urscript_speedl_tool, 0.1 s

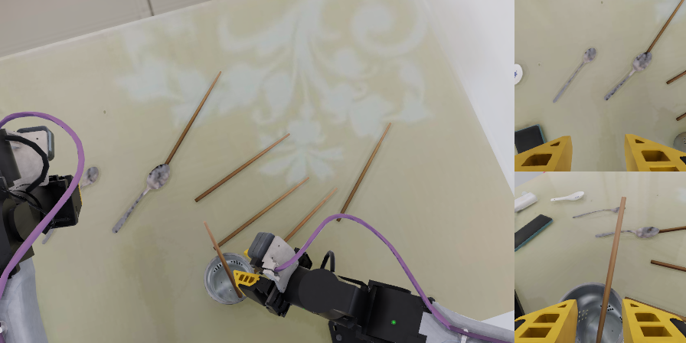R -18 885 91, -83 42 37, 47 17 87, 27. L -289 772 179, -5 92 40, 99 0 13, 30. Camera 1060, 0 96 26, 100 0 0

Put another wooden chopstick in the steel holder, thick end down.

speedl(in_tool([0.003, 0.067, -0.060, -0.35, -0.19, 0.21]), a=5) # right
rq_move(178) # right
speedl(in_tool([0.005, 0.138, 0.075, -0.08, -0.35, 0.27]), a=5) # left
rq_move(185) # left
